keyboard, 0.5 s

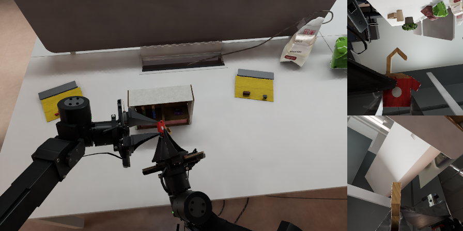R -26 508 242, -26 -27 93, -86 49 -10, 7. L -51 490 251, 96 18 19, -18 -11 98, 27. Camera 748, 0 86 51, 100 0 0

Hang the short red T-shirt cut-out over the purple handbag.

R> f1 w1 x7 L> a1 r1 x12
